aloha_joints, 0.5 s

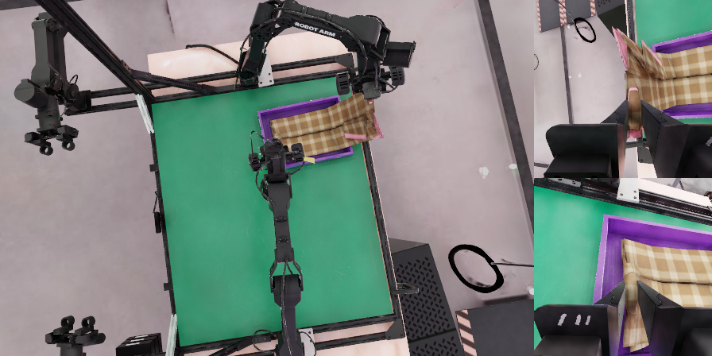R joints -4 144 115 -15 3 -12, 59 189 60, 11 72 -68, 98 4 20, 12. L joints 65 100 98 -68 10 70, 343 263 231, 22 -33 -92, -96 7 -26, 12. Camera 5 -56 1214, 0 12 -99, 99 -15 -1
[1.136, 1.750, 1.717, -1.186, 0.179, 1.225, 0.15, -0.071, 2.507, 2.013, -0.261, 0.059, -0.208, 0.15]

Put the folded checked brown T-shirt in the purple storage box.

[1.119, 1.712, 1.661, -1.167, 0.169, 1.223, 0.00, -0.076, 2.521, 1.996, -0.236, 0.043, -0.211, 0.00]
